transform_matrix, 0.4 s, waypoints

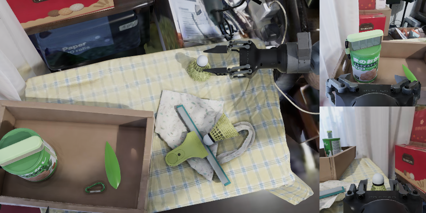R 572 -143 68, 25 95 -20, 96 -27 -3, 49. L 306 329 145, 79 -22 -57, -26 -97 1, 100. Camera 172 68 1098, 29 -6 -96, -22 -98 0
right matrix: 0.085 0.963 0.254 0.572 0.183 -0.266 0.946 -0.143 0.979 -0.034 -0.199 0.068; gripper: 0.049
left matrix: 0.552 -0.260 0.792 0.306 -0.141 -0.966 -0.219 0.329 0.822 0.009 -0.570 0.145; gripper: 0.100

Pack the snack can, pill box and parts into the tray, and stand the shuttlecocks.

right matrix: 0.083 0.965 0.251 0.566 0.187 -0.262 0.947 -0.177 0.979 -0.031 -0.202 0.114; gripper: 0.050
left matrix: 0.557 -0.259 0.789 0.305 -0.142 -0.966 -0.217 0.329 0.818 0.009 -0.575 0.143; gripper: 0.070
